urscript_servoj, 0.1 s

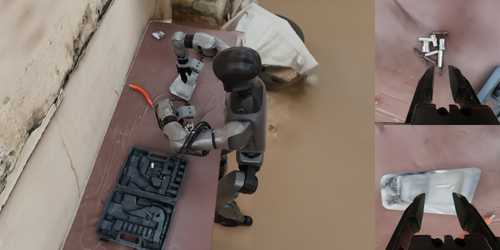R joints -91 -59 86 58 -79 -88 -5, 252 -289 76, -18 3 -98, 22 98 -1, 45. L joints -90 27 -87 19 -11 -10 -77, 222 -19 56, -33 -13 -94, -36 93 0, 23. Camera 73 674 1119, 10 -55 -83, -98 -19 1
servoj([-1.5822, -1.0238, 1.5077, 1.0090, -1.3783, -1.5343, -0.0956]) # right
rq_move(114) # right
servoj([-1.5780, 0.4781, -1.5222, 0.3303, -0.1896, -0.1670, -1.3384]) # left
rq_move(184) # left

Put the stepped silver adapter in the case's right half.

servoj([-1.5816, -1.0281, 1.5012, 1.0042, -1.3689, -1.5362, -0.0907]) # right
rq_move(116) # right
rq_move(187) # left
